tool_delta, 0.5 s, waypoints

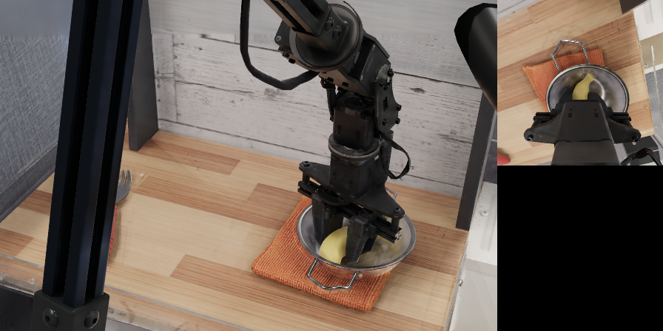R 79 412 488, 0 100 1, 73 0 -68, 20. Camera 437, 0 57 82, 100 0 0

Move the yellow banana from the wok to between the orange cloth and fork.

R499490462499499499480
